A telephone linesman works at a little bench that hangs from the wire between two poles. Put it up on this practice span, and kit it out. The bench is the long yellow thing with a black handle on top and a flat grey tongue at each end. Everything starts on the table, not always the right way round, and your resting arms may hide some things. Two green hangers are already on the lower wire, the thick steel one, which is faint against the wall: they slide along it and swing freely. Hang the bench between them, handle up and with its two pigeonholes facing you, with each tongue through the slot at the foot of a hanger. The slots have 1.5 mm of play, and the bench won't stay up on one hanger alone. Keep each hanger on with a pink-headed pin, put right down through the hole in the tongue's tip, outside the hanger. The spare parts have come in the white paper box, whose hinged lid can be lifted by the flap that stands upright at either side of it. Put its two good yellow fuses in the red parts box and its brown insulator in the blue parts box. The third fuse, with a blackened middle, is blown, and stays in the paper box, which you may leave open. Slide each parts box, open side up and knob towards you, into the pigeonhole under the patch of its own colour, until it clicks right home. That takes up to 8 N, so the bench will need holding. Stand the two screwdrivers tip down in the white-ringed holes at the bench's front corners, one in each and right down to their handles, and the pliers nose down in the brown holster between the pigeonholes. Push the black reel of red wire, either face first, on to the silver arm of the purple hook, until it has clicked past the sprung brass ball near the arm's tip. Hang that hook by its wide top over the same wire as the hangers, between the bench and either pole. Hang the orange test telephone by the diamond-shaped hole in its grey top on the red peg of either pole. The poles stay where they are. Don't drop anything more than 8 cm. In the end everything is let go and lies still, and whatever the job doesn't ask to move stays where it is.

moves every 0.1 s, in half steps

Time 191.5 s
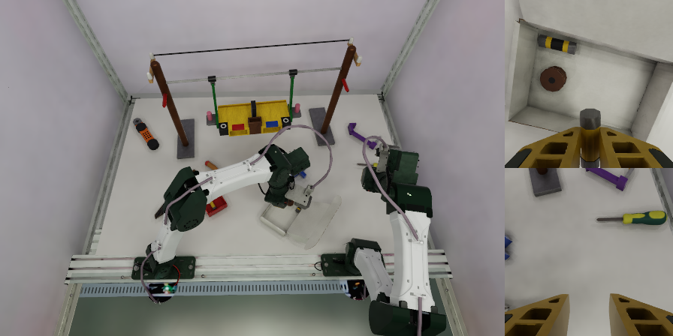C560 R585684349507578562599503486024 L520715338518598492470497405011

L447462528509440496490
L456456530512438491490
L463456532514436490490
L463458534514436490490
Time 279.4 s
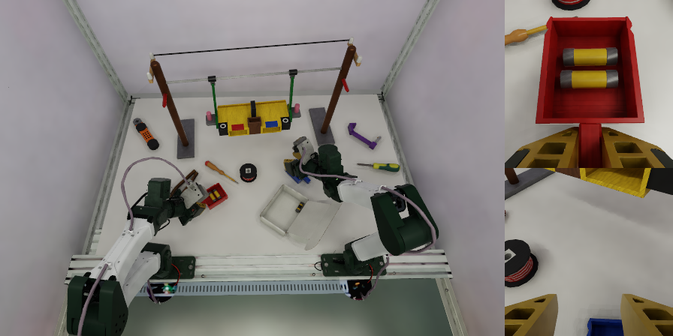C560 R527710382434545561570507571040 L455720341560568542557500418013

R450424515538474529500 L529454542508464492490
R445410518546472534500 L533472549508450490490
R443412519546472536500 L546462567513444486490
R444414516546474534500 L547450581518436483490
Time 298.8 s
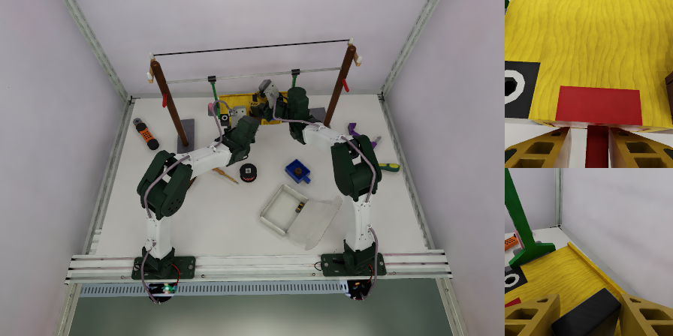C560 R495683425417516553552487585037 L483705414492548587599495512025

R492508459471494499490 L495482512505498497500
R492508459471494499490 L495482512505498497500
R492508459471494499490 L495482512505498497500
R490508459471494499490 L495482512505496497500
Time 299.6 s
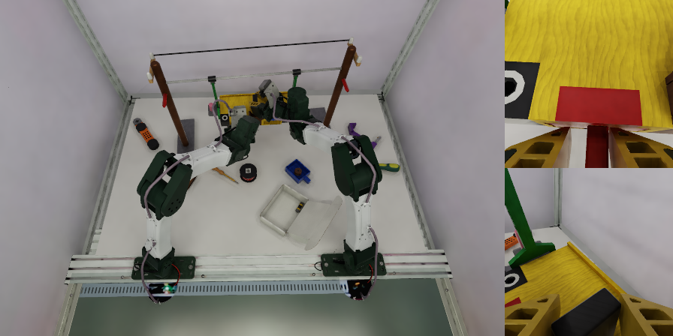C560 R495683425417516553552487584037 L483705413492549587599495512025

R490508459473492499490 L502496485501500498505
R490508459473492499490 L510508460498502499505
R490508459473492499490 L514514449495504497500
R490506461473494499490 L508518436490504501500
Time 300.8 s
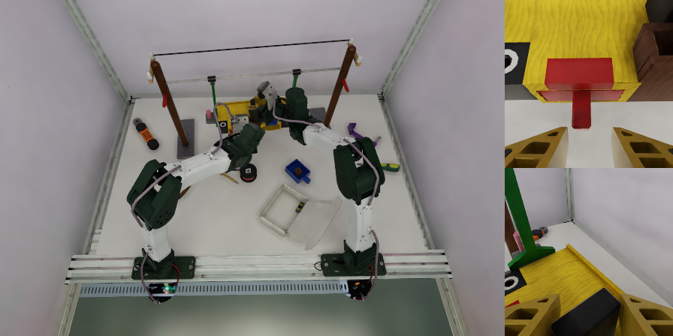C560 R493683420415521548549498587036 L486703399493558581599497511029

R504502501 L497484439484502500500
R504502501 L500480442485502500500
R504502501 L501478446487504499500
R504502501 L502482452489504499500
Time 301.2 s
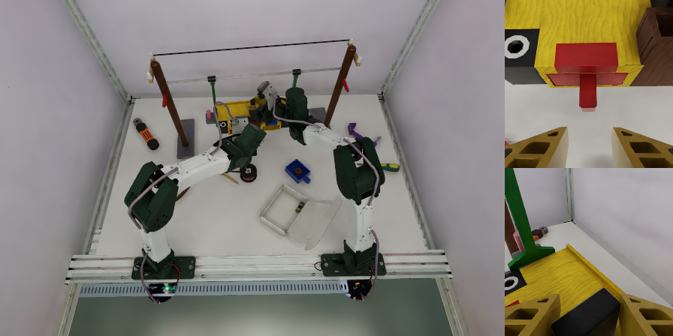C560 R493683420415521548549498587036 L485702395492561579599498511029

R504502501 L501476456491502498500
R504502501 L500470461491500496500
R504502501 L503470462493500496500
R504502501 L501476465493502496500
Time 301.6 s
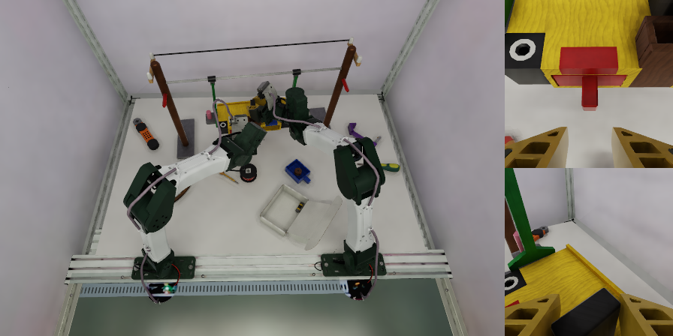C560 R493683420415522548549498587036 L485700395492562578599497513029

R504500501 L501484463493502498500
R503500503 L501488465493504498500
R503500503 L502486467493504498500
R503502503 L504486466495504497500
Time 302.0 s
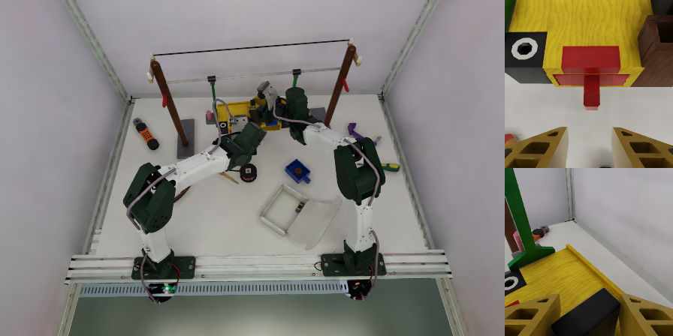C560 R493683420415522548549499587036 L485700394492563577599498513029

R503502503 L504486466495504497500
R503500503 L502484467495504497500
R503500503 L504484466495504497500
R503500503 L504484466495504497500
R503500503 L504486468495504497500
R503500503 L502486468496504499500
R503502503 L504486468496504499500
R503500503 L502486468496504499500
R503500503 L502486467495504497500
R503500503 L502486467496504499500
R503500503 L502486468496504499500
R503500503 L502486468495504497500
R503500503 L502486467496504499500
L504486466496504499500
L502486468496504499500
L502486468496504499500
L502486468495504497500
L502486468496504499500
L502486468496504499500
R503484503506500500490 L484486444495504497500
R501466504511500503490 L467484420
R501452504514500507490 L452488401496504499500
R499452504514500507523 L450496403494502500500
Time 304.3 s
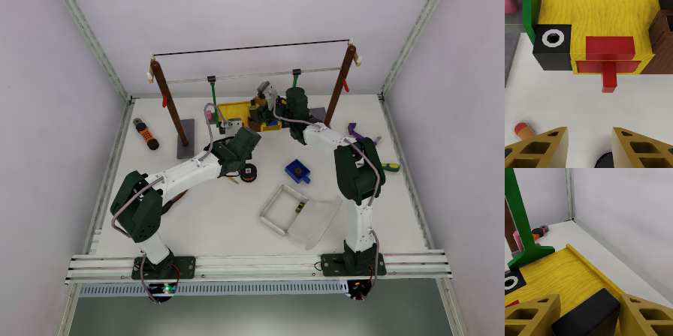C560 R494683420415522548549498587037 L480696387494562578599495512029

R499452504514500507523 L450510416492502502500
R499454502514500507521 L463520435491500504500
R499452502511500510500 L475522451491502506500
R499454502509500510500 L486518462491502504500
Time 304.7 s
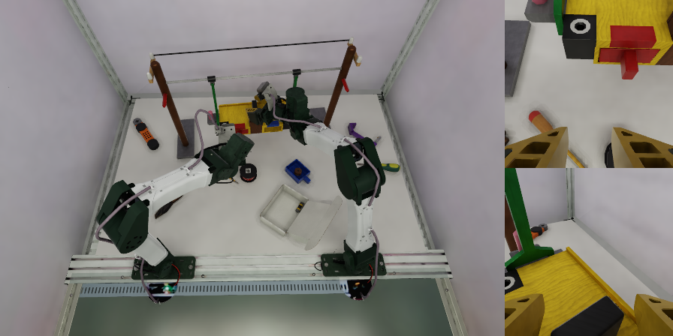C560 R493683420415523548548495588058 L477696382494562578599494512029

R499454504509502510500 L486518462491502506500
R524444488511500510500 L486516462491502506500
R549436473513500511500 L486516462491502506500
R546440470511500512500 L487516464493502504500
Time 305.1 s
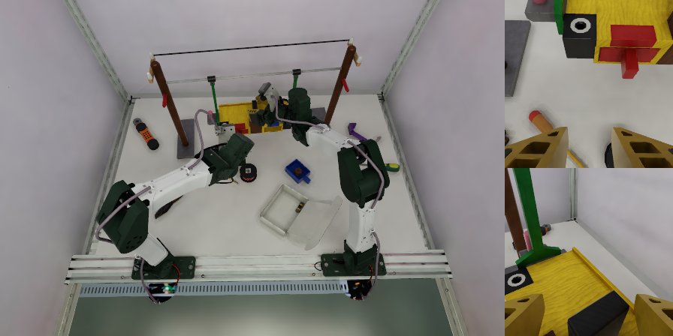C560 R496681416415522547547494588058 L477696382494562578599494512029

R552446468509502510500 L486516462491502504500
R551458464509502510500 L487516464491502504500
R550472444503506512500 L489516464493502504500
R549472434501510512500 L489514464493502504500
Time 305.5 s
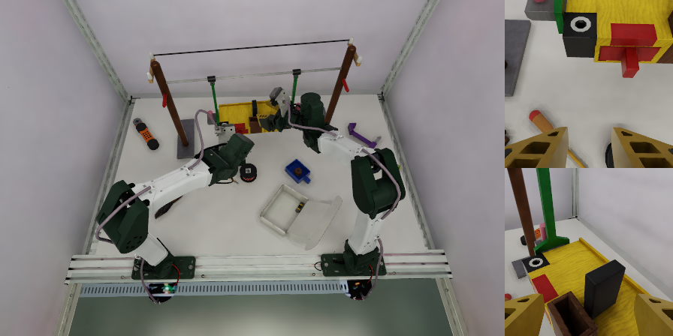C560 R504680408415523548548494588058 L476696382494562578599495512029

R538466447503512514500 L489514464493502504500
R537468451502514514500 L489514464493502504500
R541480452499516511500 L489514464493502504500
R545494449494516508500 L489514464493502504500
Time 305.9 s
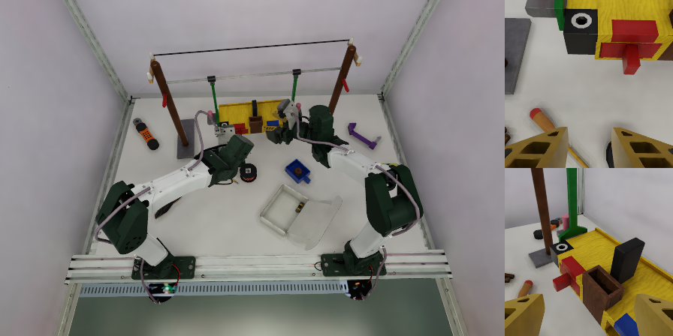C560 R509679395416523548548495587058 L476696381494563578599495512029

R553506458490520501500 L488512470493502504500
R559522466486522493500 L491508482495500503500
R563540473482524486500 L493508489
R567558479477526481492 L496508493
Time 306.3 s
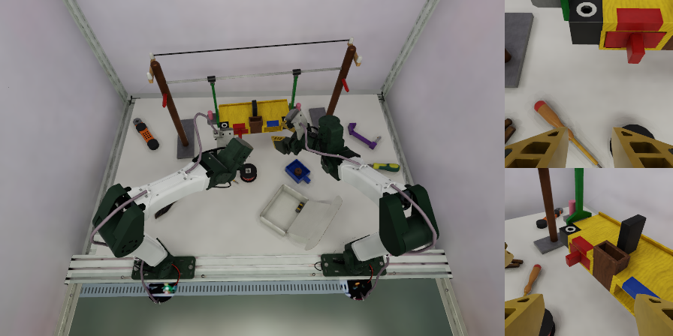C560 R516681387419530551552497585057 L475697379494564577599496512029

R567570481474528478492 L496508493
R564568484474526478495 L499508494
R568572483473526476493 L499506494
R571572480473528474494 L499506494
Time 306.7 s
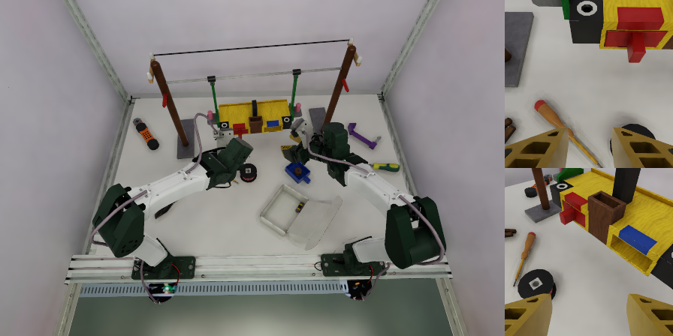C560 R524690382428545552558499581046 L475697379494564577599496512029

R567570481473526476500 L499506494
R569570478473528476494 L499506494
R573572477473528474494 L499506494
R570570476473528476500 L497506495
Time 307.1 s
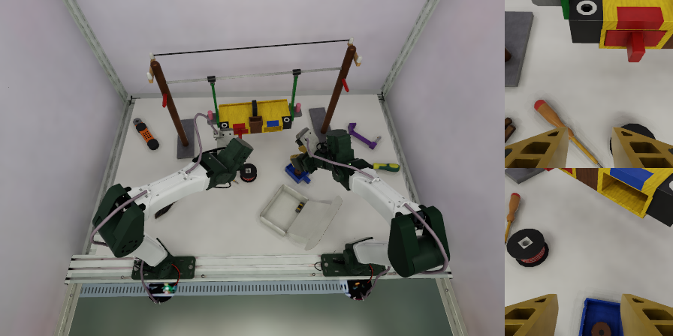C560 R532699377439560551565501576040 L475697378494564577599496512029

R572570473473528474495 L497506495
R570570474475526475495 L497506497
R566566477475526475500 L497504497
R550548487483522484500 L497504497
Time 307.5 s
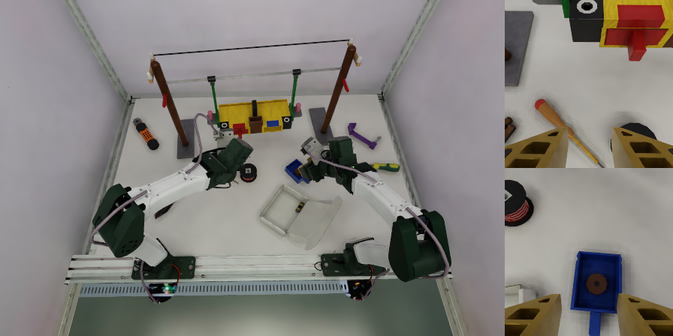C560 R540708372451573547570501571035 L475697378494564576599496512029

R536542495487518489500 L497504497
R525544500490516492500 L497504497
R521544503492514494500 L497504497
R520544505493514496500 L499502496
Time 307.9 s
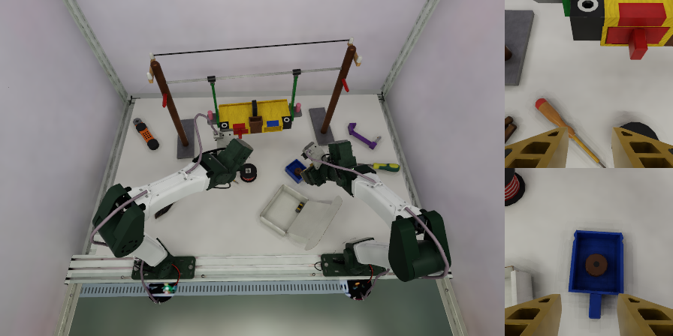C560 R542713370454577545571502570035 L475698378493564576599496512029

R517540510493514496500
R514536515495514497500
R513530517498514499500
R513528517500514498500
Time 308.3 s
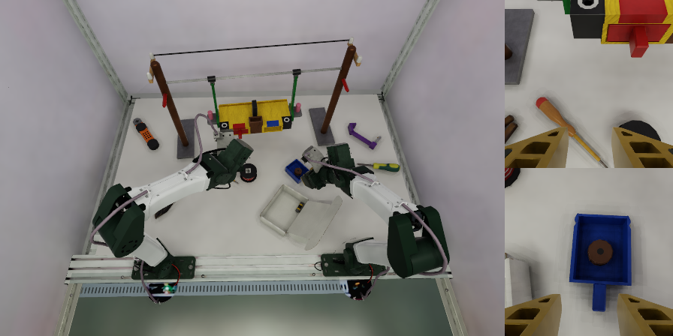C560 R542718368456580541572503570035 L475698378493565576599497512029

R511526520500514500500
R512522522502514500500
R510518522502512500500
R510512522502512500500
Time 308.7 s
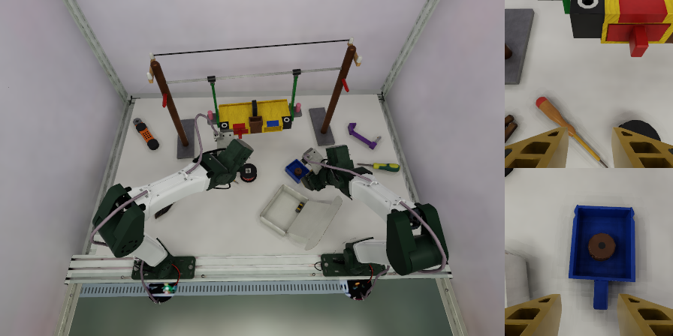C560 R543720368457581540572504569035 L475698378493565576599497512029

R510508524504512501500
R510506524504514501500
R510506524504514501500
R510508522504514501500
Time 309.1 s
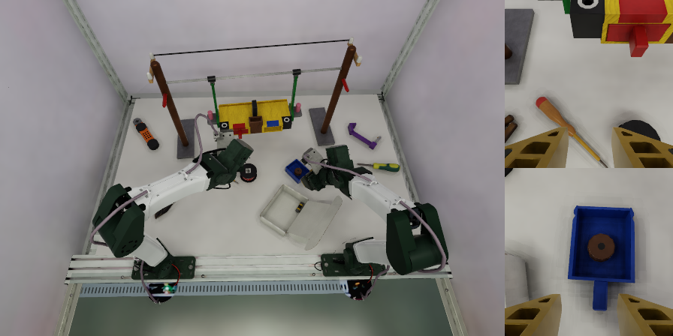C560 R543720368457580541572504570035 L475698378493565576599497512029

R510508522502514501500
R510508522502514501500
R510506522502514501500
R510506522502512501500
R510506522502512501500
R510506522502514501500
R510506522502512501500
R509508520502512501500
R507506521502512501500
R507506521502512501500
R507508521502512501500
R507508521502512501500
R507506521502512501500
R507506521502512501500
R507508521502512501500
R507508521502512501500
R507506521502512501500
R507506521502512501500
R507506521502512501500
R507508521502512501500
R507506521502512501500
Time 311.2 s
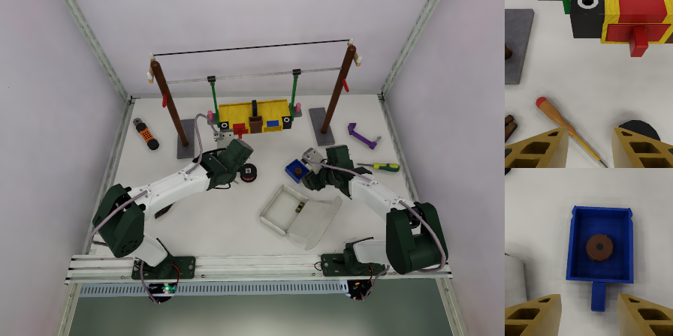C560 R543720369457580541572503569035 L475698378493565576599497512029

R509506518502512501500
R509504518502512501500
R508504516502512501500
R508504516502512501500
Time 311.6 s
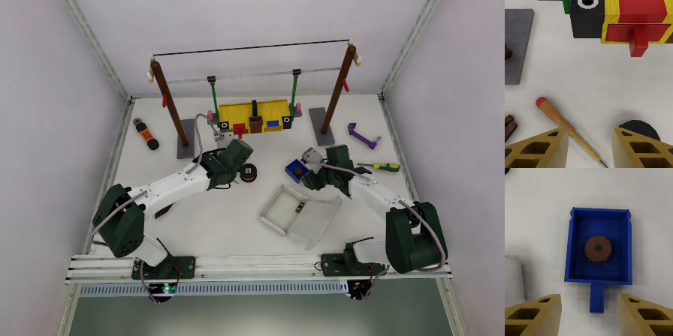C560 R543720369457580541572503569035 L475698378493565576599497512029

R508506515502512501500
R507526519504510501500
R505542521505510503500
R505544521505510503500
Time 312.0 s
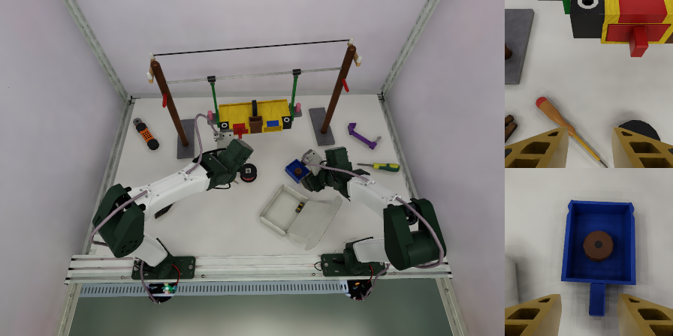C560 R543725369457581541572503569035 L475698378493565576599497512029

R506536523507510502500
R505522526509510504500
R505520526509510504500
R505516521507510502500
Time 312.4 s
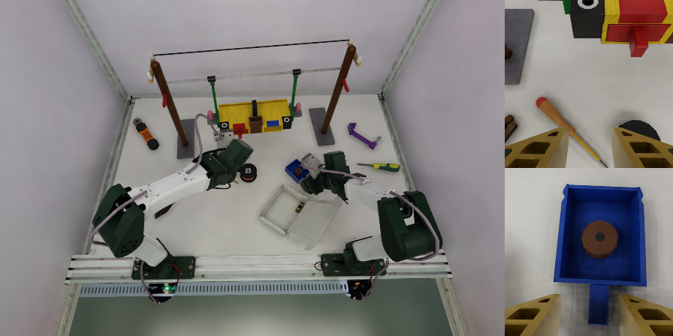C560 R543729369457580542572503569035 L475698378493565576599497512029

R505514519505510503500
R506514517504510501500
R507518513502510501500
R508522508500510502500
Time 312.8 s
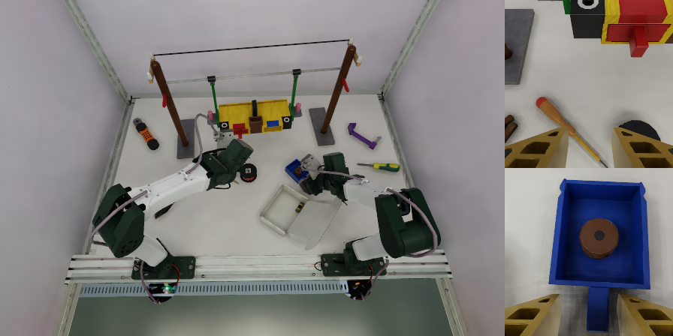C560 R543731369457580542572502569035 L475698378493565576599497512029

R508520508500510502500
R507514511500510502500
R507508513502510501500
R508504515502510501500
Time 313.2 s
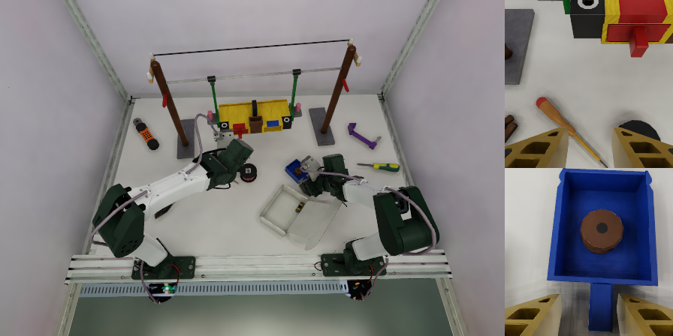C560 R543733369457580542572502569035 L475698378493565576599497512029

R507506513502510501500
R507506513500510502500
R507506513500510502500
R507506511500510502500
R507506511500510502500
R507506511500510502500
R507504513500510502500
R507504513500510502500
R507504513500510502500
R507504513500510502500
R507506511500510502500
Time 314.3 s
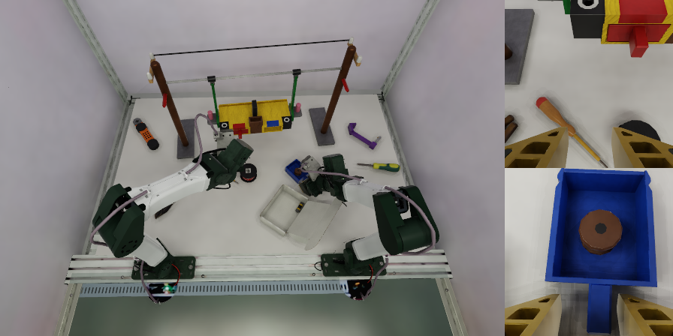C560 R543733369457580542573502569035 L475698378493565576599497512029

R507504511502510501500
R504502509502508501500
R503502505500506502500
R503502503
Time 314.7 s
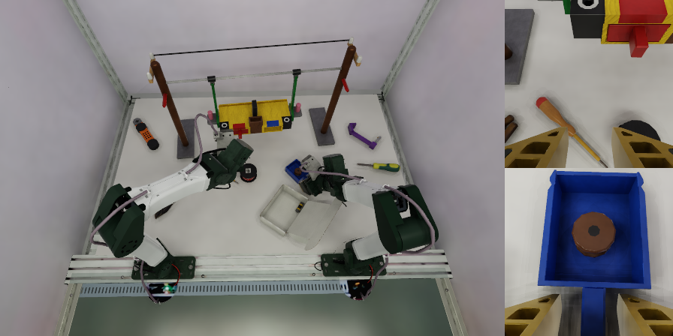C560 R544733370458580544574502568035 L475698378493565576599497512029

R503502503
R503502503
R503502503
R503502503
R503502503
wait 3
